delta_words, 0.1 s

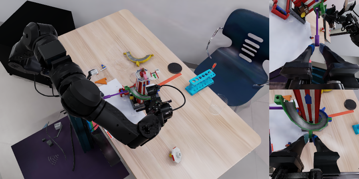R 75 991 617, -23 71 66, 95 1 33, 9. L -141 977 639, 87 34 -36, 16 -88 -45, 13. Camera 1094, 1 82 57, 100 -1 0

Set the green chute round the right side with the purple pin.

R close 9 L right 3 away 2 tipaway 0 close 13
